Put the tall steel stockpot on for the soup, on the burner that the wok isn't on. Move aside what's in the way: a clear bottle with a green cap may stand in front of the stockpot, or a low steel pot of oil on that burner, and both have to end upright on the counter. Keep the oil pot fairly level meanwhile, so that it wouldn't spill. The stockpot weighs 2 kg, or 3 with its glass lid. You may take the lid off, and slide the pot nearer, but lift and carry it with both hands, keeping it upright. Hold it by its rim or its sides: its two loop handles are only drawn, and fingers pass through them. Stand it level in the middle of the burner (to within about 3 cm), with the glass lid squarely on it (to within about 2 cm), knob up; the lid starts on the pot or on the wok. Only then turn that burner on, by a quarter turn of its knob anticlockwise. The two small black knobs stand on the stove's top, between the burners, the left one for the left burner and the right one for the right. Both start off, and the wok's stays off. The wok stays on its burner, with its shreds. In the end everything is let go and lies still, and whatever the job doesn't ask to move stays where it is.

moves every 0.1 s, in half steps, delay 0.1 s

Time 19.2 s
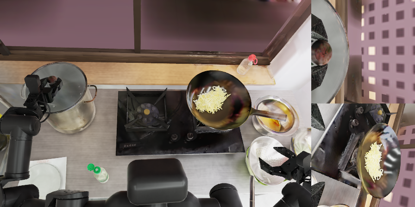C562 R646751325459558570586499552094e606735232 L390738410498543590600500502046e396717269

L500500500500500500460
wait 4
L500472500
L500446500
L494420476
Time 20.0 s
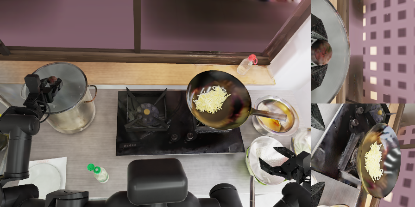C562 R646751325459558570586499552094e606735232 L390738409498545589600500502046e395717269

L487400453508500501490
L482430467508500503490
L487468491
L498486502
